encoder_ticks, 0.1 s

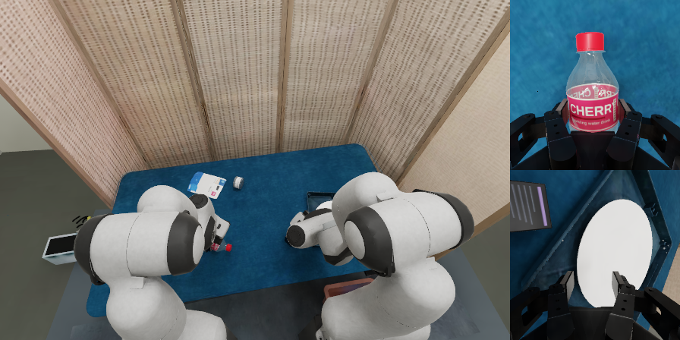R joints -5 4 14 -161 -97 145 21, 369 -257 66, 37 -50 -78, 45 -64 62, 47. L joints -10 5 5 -162 0 165 66, 362 221 52, -1 1 -100, -90 43 2, 56. Camera -86 32 1099, 62 -1 -79, -6 -100 -3
1995,2094,2207,218,942,3700,2288,47,1931,2101,2106,210,2046,3930,2795,56

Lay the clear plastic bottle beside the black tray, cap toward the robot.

1992,1998,2197,205,1252,3742,2131,71,1873,2075,2062,295,2054,3814,2821,42
